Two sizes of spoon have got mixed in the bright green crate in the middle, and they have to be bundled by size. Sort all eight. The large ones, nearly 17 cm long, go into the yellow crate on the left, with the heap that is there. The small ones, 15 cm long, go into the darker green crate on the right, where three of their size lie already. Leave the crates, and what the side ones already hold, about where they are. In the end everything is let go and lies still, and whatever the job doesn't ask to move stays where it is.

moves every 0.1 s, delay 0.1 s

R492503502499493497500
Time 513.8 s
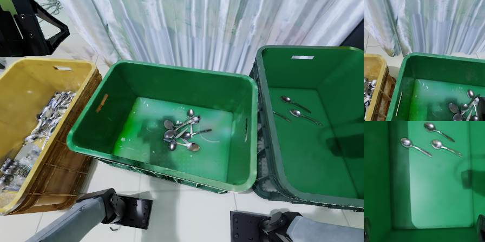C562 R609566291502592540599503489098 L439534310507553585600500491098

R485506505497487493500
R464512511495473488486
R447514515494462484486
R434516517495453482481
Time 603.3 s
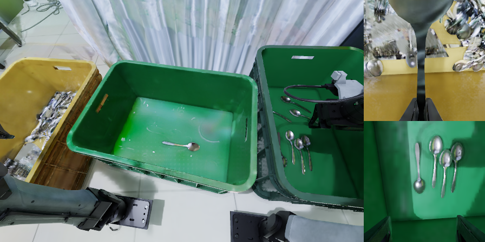C562 R599602295505599509599496490059 L370590287482598511515492599008

L498496502
L499496501
L499497501
L499497501
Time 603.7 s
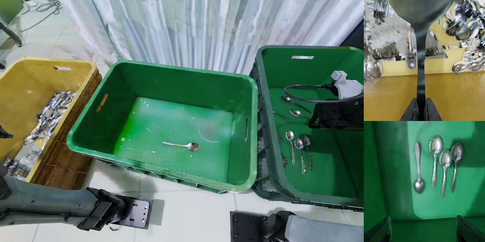C562 R599602295505599509599496490060 L370590287482598511515491598008

L499497501
L499497501
L499497501
L499497501
L499498501
L499498501
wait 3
L494508505501499502492
L489518510502499504492
L486546516502499504492
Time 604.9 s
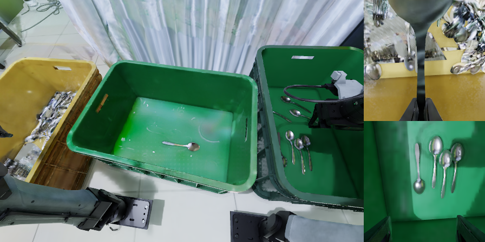C562 R599602295505599509599496490060 L369590288480597513516490598008

L488571520
L491588521500498500492
L492594523499498499492
L494596521498498499492
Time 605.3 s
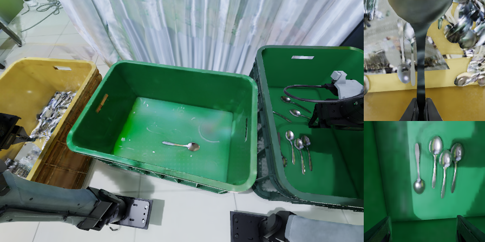C562 R599602295505599509599496490060 L367611292482598512516491598008

L496595519497498498492
L500586514496498498492
L503578510495498497492
L505559505495498498492
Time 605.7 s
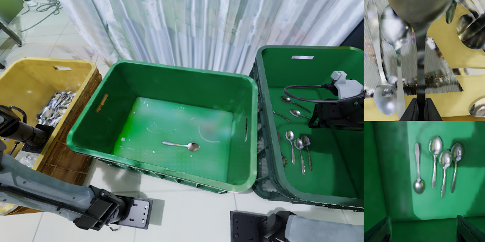C562 R599602295505599509599496490060 L367640297488599508515494599008

L506545502495499498492
L508531498495499498492
L509524496495499498492
L510518495496499498514
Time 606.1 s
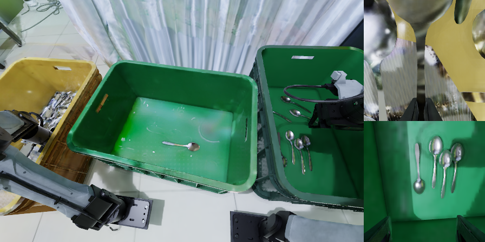C562 R599602295505599509599496490060 L367652299490599506516496599008

L510513494496499498512
L510511494496498498510
L511511492495498497500
L512512492495499497500
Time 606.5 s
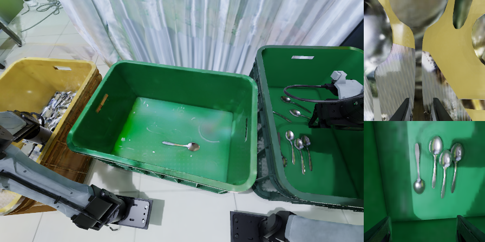C562 R599602295505599509599496490060 L367653299489599506515496599020

L512512492495499497500
L517501488494499494500
L523490484492499492500
L526460482491503491500
L525430483492506492500
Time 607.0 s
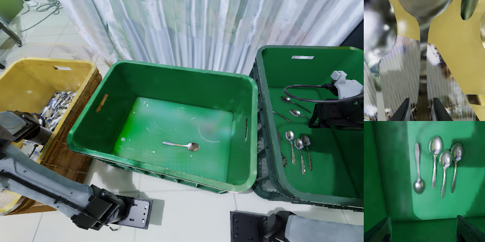C562 R599602295505599509599496490060 L369653297492600503515498599020

L517403489497511497506
L514394492500515500506
L519398490500521501509
L523405490499526501506
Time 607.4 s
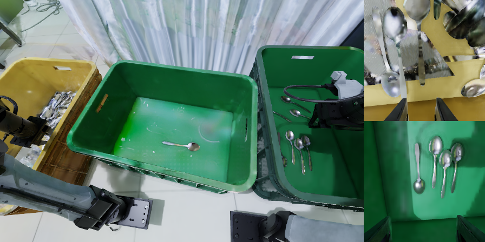C562 R599602295505599509599496490060 L368622298487599507524496597026

L543418491498538503507
L560427494497548505505
L585447496495557505500
L595462498494561505500
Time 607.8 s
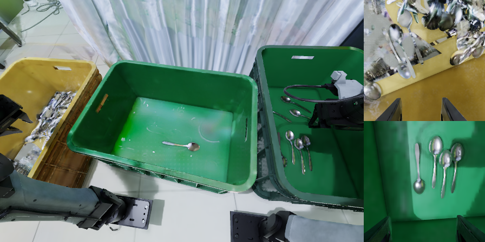C562 R599602295505599509599496490060 L377593298480597516557498582035

L598483496493562505500
L596498494491562504500
L590506495491561504500
L585508497492561505500
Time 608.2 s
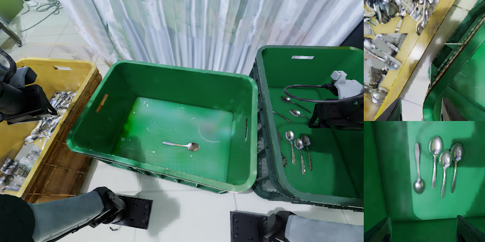C562 R599602295505599509599496490060 L407584299485596525595507531035

L581512496493560505500
L579514494493560505500
L576517495493560506500
L575520497494560506500
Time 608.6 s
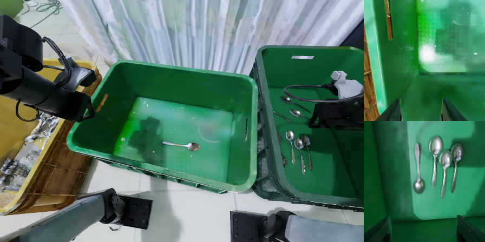C562 R599602295505599509599496490060 L434585300496596528593514466035

L576526499495560506500
L577531502496559506500
L580544505495558507500
L582555507495556507500
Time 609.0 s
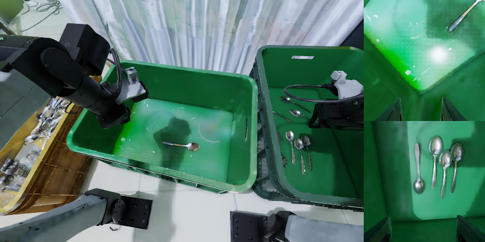C562 R599602295505599509599496490060 L459591301506597523551516416035

L578569506494549507500
L574576507494543506500
L561582504494533506500
L550584501494526505500
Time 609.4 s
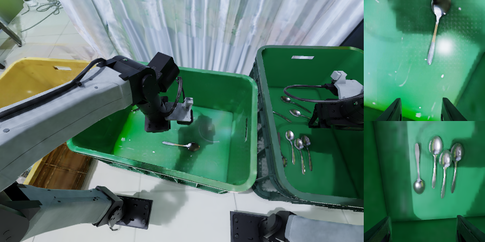C562 R599602295505599509599496490060 L484612303507599509500509400035

L530572497495516504500
L516560494496510503500
L503542491496505502500
L497532488495503503500
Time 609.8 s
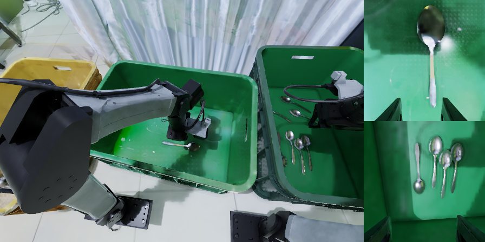C562 R599602295505599509599496490060 L494634304503600503483503402035

L496521488496502503500
L496515487496501503500
L496511487496501503500
L495510487496501503500
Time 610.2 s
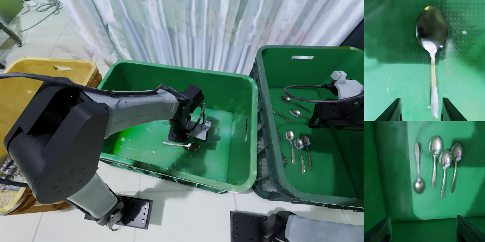C562 R599602295505599509599496490060 L494638304503600503482503402035

L494510487495501503500
L494510486495501503500
L494510486495501503500
L494510486495501503500
L493510486495501503500
L493510486495501503500
L493510486495501503500
L494510486495501503500
L494510486495501503500
L495508488496500503500
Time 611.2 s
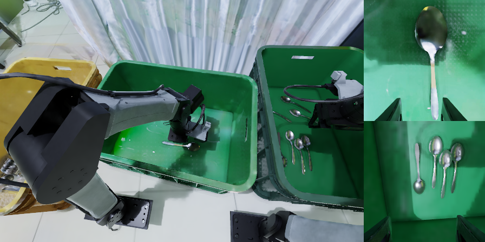C562 R599602295505599509599496490060 L494638303503600503481503402035

L496507489496500503500
L496507489496501503500
L496507490496500503500
L496507490496500502500
L496507490496500502500
L496506490496500502500
L496506490496500502500
L496506490496500502500
L496506490496500502500
L496506490496500502500
L496506490496500502500
L497504492497500502500
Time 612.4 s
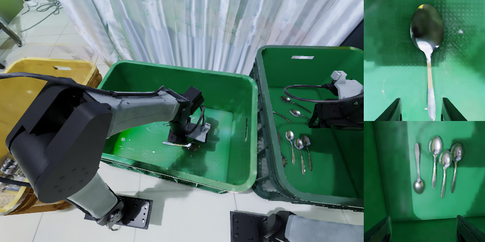C562 R599602295505599509599496490060 L493639302502600501481502402035

L498502494
L499501496
L499501496
L499501496
L495506499500497499500
L492512502502494498500
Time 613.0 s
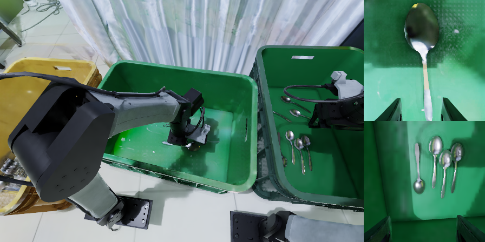C562 R599602295505599509599496490060 L493640301501600500480500402035

L491523503502494498500
L494530507503494497500
L498530507503495498500
L499528505502496498500
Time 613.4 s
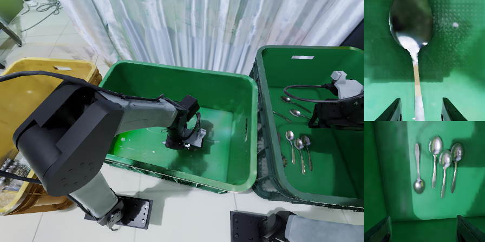C562 R599602295505599509599496490060 L490648299500600499483499401035

L501520506502497498500
L501516506502497498500
L501512506502497499500
L501510504
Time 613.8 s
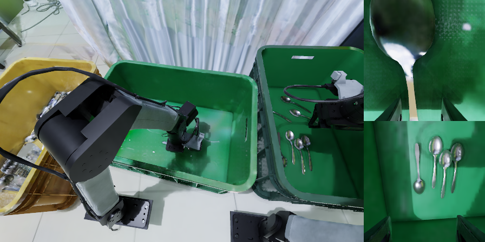C562 R599602295505599509599496490060 L489655299500600499484499401035

L500509504
L500509504
L499511502500498500500
L497514500
L498508500
L498503501
L498503501500498500464
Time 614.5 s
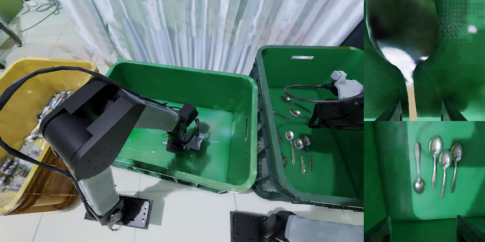C562 R599602295505599509599496490060 L489656299500600499484499401035

L498503501500498500464
L498503501500498500486
L498503501500498500495
L498503502500498500495
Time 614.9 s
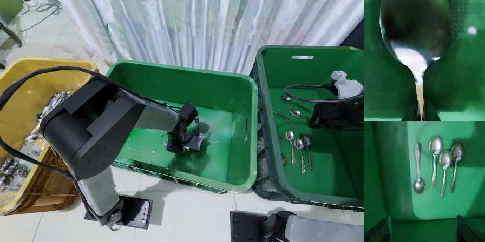C562 R599602295505599509599496490060 L489656299501600499484499401006

L498503501500498500495
L494494496498498502495
L489484491496498504495
L482458487495494504495
L476433485495491504495
L471412491501484500495
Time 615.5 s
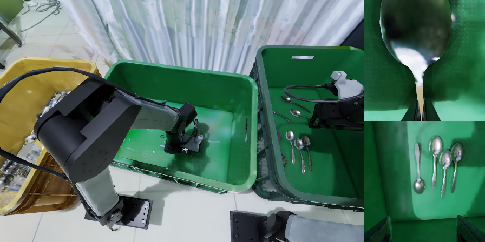C562 R599602295505599509599496490060 L486652296498600495486494401006

L466406493503479499495
L457410491504473498495
L452415488504469498495
L447420487505463497495
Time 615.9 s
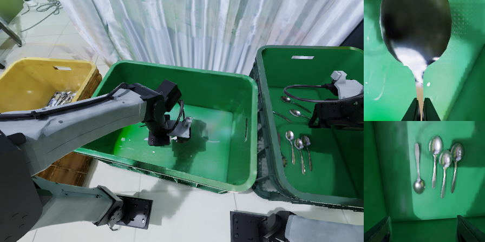C562 R599602295505599509599496490060 L477624297503600502506502400006

L444422487506459496495
L441430490507451495495
L439436492508446494495
L439450493507443494495
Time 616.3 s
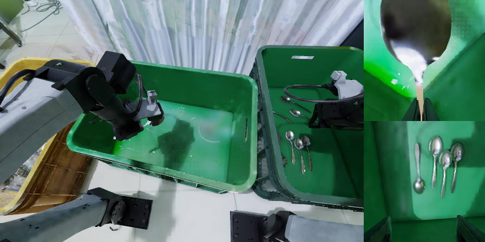C562 R599602295505599509599496490060 L459600295505599515549510414006

L440459494507442494495
L443470495506443494495
L444476496507443494495
L445482496507443494495
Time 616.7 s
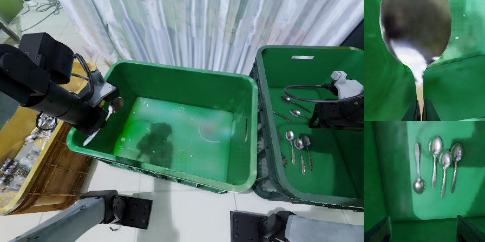C562 R599602295505599509599496490060 L439589294499598521590510458006

L444486497507442494495
L442489498507442495495
L439491499507442495495
L435493499508441496495
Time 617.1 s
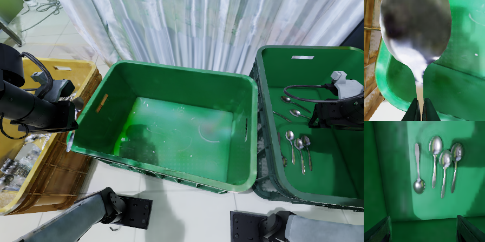C562 R599602295505599509599496490060 L421587291492598520598504517006

L431492500509441497495
L427493500509441498495
L422494499509442498495
L422496498508446499495
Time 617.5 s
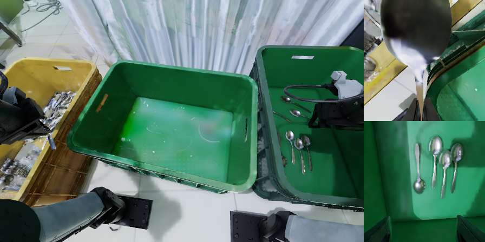C562 R599602295505599509599496490060 L400589289488598515571498571006

L423496497507451500495
L436495498506461501495
L447494499505470503495
L463493499504480503495
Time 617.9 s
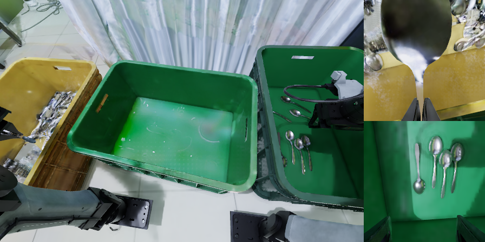C562 R599602295505599509599496490060 L379591287486598511530494595006

L471492499503486504495
L480491500503491504495
L486491500502494504495
L490491500502496504495
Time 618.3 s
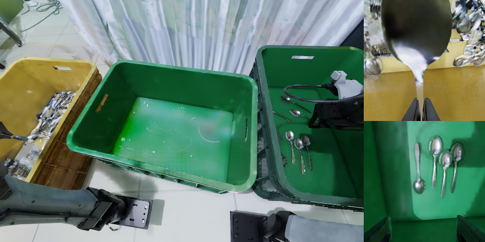C562 R599602295505599509599496490060 L372591287485598511518492598006

L491491500502497504495
L491492499502497504495
L491492499501497504495
L491492499501497504495
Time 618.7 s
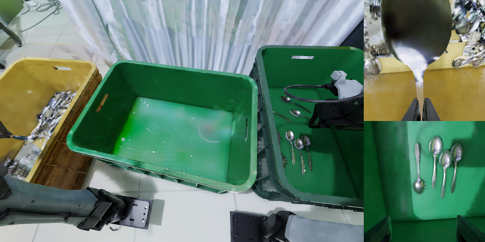C562 R599602295505599509599496490060 L372591287485598511517491598006

L491492499501497504495
L491492499501497504495
L491492499501497504495
L491492499501497504495
L493493500501498504495
L495496500501499503495
L497498499
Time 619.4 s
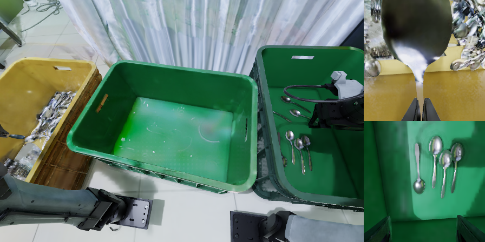C562 R599602295505599509599496490060 L370590288483598512516490598006

L497498499
L498498499
L498498499
L498498499
L498498499
L498498499
L498498499
L499498499
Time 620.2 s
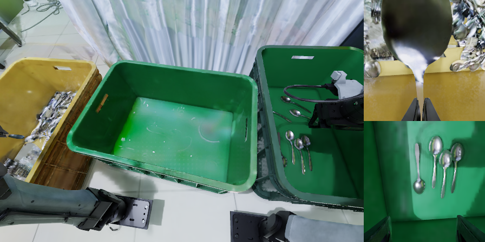C562 R599602295505599509599496490060 L370589288482598513515490598006

hold
hold
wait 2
L495509500500500502495
L489519501501501504495
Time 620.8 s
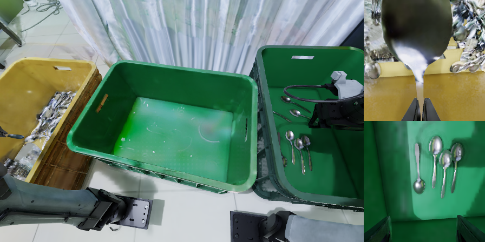C562 R599602295505599509599496490060 L369589288481597513515490598006

L484545497500501503495
L480565494499502503495
L480579490498502501495
L480586490498503499495
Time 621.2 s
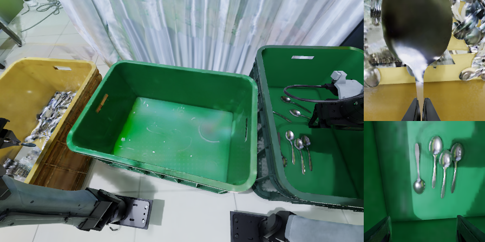C562 R599602295505599509599496490060 L367605285482598511514492599006

L482592489497503497495
L486596487496503495495
L492586487496503494495
L495577487497502494495
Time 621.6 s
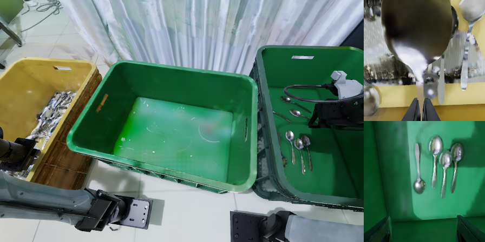C562 R599602295505599509599496490060 L365634279491599505513496599006

L498557489498502495495
L500544491498502495495
L503530494498502496495
L506523496498502495495
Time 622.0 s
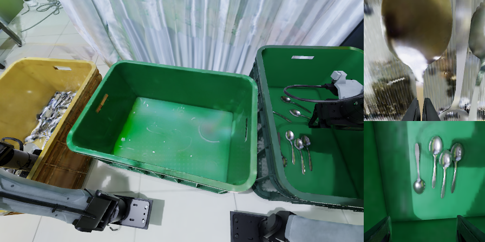C562 R599602295505599509599496490060 L363651275495600503513498599006

L506516497499502496514
L507512497499502496514
L506509497499502497511
L507509497499501496500
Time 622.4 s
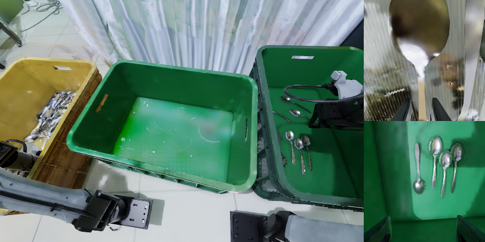C562 R599602295505599509599496490060 L363654275496600502513498599018

L508509497499501496500
L509509497498501496500
L514499495498501494500
L520490493497501491500
L524462491496501490508
L524435491497501492508
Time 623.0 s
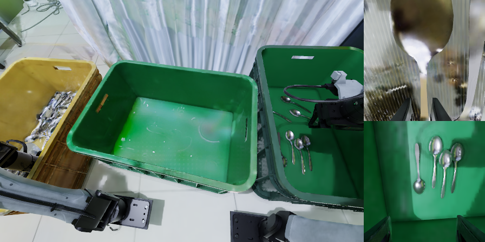C562 R599602295505599509599496490060 L364653274499600501513499599020

L516409495500501498516
L512399496501501501513
L511406497501501502519
L511415497501501502513
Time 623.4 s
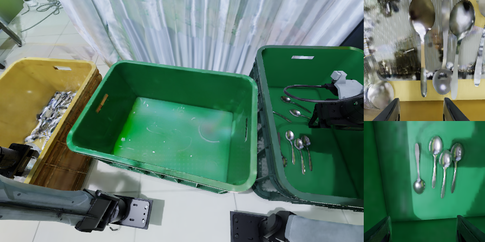C562 R599602295505599509599496490060 L364625274492600504513497599041

L511437496501501501513
L510451497500501500507
L509468498500501499506
L506477499500501500500
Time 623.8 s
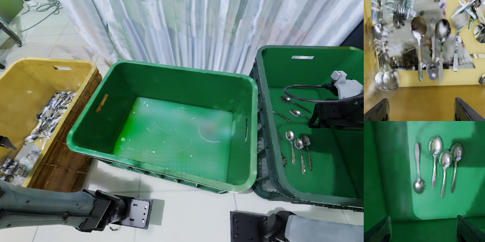C562 R599602295505599509599496490060 L363603275484598507514495599057

L506487499
L506491499
L505494499
L504495499
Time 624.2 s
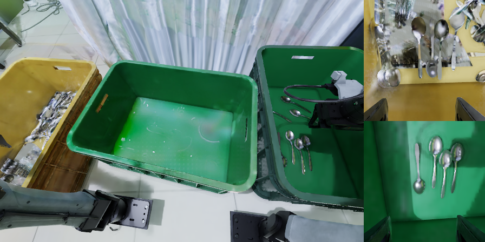C562 R599602295505599509599496490060 L363600275484598507514495599059

L504494500
L504494500
L504494500
L504494500
L503494500
L503495500
L502497500
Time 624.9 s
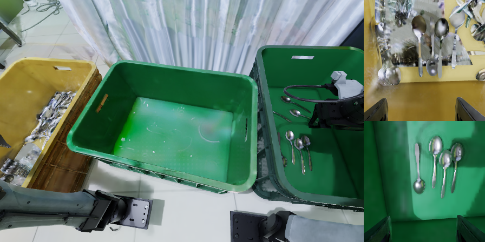C562 R599602295505599509599496490060 L364600274484598507514495599059

L502499500
hold
hold
hold
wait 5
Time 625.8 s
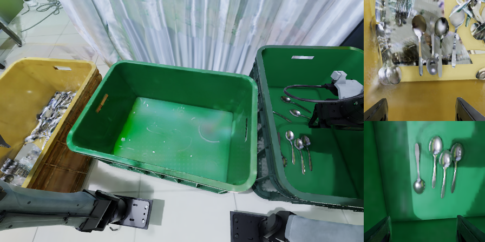C562 R599602295505599509599496490060 L364599274484599507514495599059

hold
hold
hold
hold
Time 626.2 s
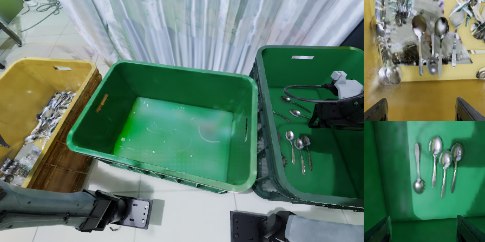C562 R599602295505599509599496490060 L364599274484599507514495599059

hold
hold
hold
hold
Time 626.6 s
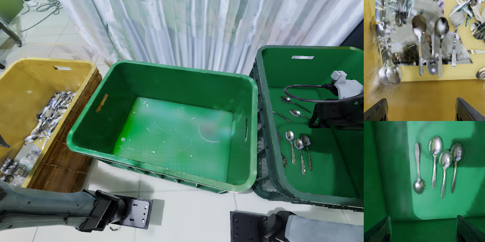C562 R599602295505599509599496490060 L364599274484599507514495599059

hold
hold
hold
